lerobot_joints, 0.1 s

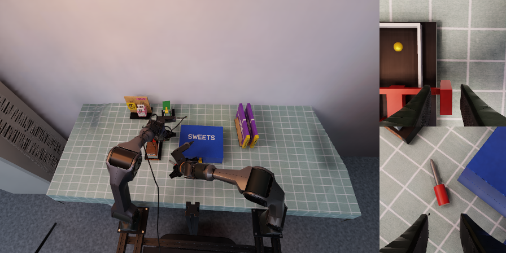R joints 66 111 -71 -27 34 50, 221 91 79, 36 25 -90, 59 -80 1, 28. L joints -16 111 -67 2 36 -20, 389 190 52, 26 -1 -97, 0 -100 1, 25. Camera -126 20 1053, 50 3 -86, 2 -100 -2
{"right_j1.pos": 66.4, "right_j2.pos": 110.7, "right_j3.pos": -71.0, "right_j4.pos": -26.9, "right_j5.pos": 33.9, "right_j6.pos": 50.4, "right_grip.pos": 29, "left_j1.pos": -16.3, "left_j2.pos": 110.7, "left_j3.pos": -67.4, "left_j4.pos": 2.3, "left_j5.pos": 35.5, "left_j6.pos": -19.6, "left_grip.pos": 26}

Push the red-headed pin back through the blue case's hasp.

{"right_j1.pos": 66.4, "right_j2.pos": 110.7, "right_j3.pos": -71.0, "right_j4.pos": -26.9, "right_j5.pos": 33.9, "right_j6.pos": 50.4, "right_grip.pos": 30, "left_j1.pos": -16.1, "left_j2.pos": 108.7, "left_j3.pos": -68.1, "left_j4.pos": 2.1, "left_j5.pos": 38.4, "left_j6.pos": -18.8, "left_grip.pos": 27}
